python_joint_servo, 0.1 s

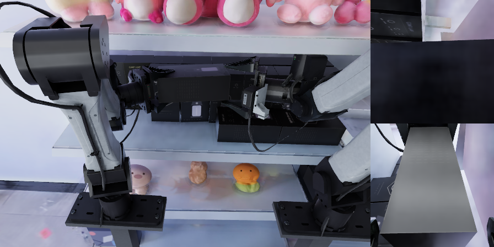R joints 13 75 19 50 -60 -90, 255 -21 203, 28 96 -5, 10 3 100, 98. L joints 14 77 11 70 72 -99, 271 132 195, 53 -85 2, 8 7 99, 66. Camera -315 60 499, 80 4 -59, 6 -100 0
right.servo_j([0.223, 1.307, 0.338, 0.867, -1.056, -1.573])
right.gripper.move(0.098)
left.servo_j([0.249, 1.345, 0.185, 1.217, 1.257, -1.721])
left.gripper.move(0.066)

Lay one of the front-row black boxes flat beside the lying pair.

right.servo_j([0.226, 1.325, 0.345, 0.866, -1.043, -1.580])
left.gripper.move(0.050)
